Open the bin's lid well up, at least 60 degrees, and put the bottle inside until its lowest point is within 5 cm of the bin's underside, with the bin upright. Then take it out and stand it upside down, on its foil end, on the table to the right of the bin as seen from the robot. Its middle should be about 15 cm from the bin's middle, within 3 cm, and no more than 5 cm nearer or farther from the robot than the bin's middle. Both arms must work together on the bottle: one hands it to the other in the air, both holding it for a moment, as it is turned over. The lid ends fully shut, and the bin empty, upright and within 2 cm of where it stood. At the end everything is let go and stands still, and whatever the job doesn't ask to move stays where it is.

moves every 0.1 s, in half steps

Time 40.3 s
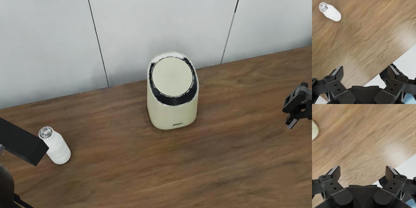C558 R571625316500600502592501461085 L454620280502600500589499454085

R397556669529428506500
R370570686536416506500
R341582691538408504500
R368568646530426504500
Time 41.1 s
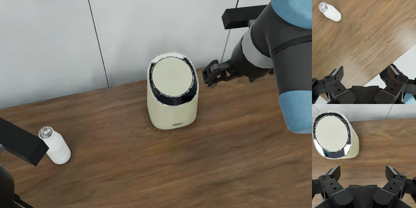C558 R539640355488596527597506525085 L454620280502600500589499454085

R319588585533424501500
R342578562529436502500
R377562539520452501500
R419544521514468502500
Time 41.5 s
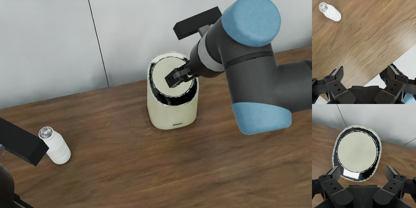C558 R520648364479591534586501551085 L454620280502600500589499454085

R452530509506482500500
R475520501502490501500
R486514498
R493510496
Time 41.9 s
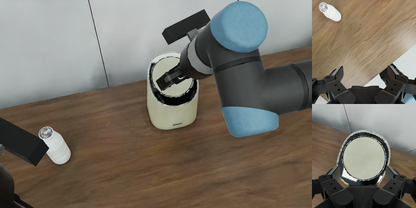C558 R516650365476591535583500556085 L454620280502600500589499454085

R497508497
R497508497
R499506498
R501504498
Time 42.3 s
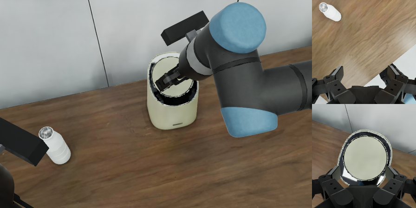C558 R516651364476591535583500556085 L454620280502600500589499454085

hold
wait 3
L500506516500496500500
L494520559500486500500
L488546619499472502500
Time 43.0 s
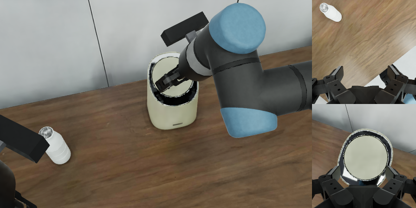C558 R516652364476591534583501556085 L454621282502600500590499456085

L475582682499458502500
L456620733499444502500
L461606693499454502500
L446632703499448502500
